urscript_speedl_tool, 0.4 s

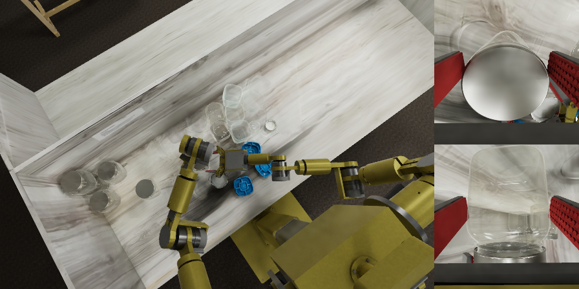R -49 1193 176, -86 51 2, -3 -1 -100, 80. L -101 1142 190, 1 100 4, 59 -4 81, 80. Camera 1257, 0 98 22, 100 0 0

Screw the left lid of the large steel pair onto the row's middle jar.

speedl(in_tool([0.000, 0.000, 0.000, 0.00, 0.00, 0.02]), a=5) # right
rq_move(49) # right
speedl(in_tool([-0.002, 0.018, 0.001, -0.01, -0.03, 0.74]), a=5) # left
rq_move(51) # left
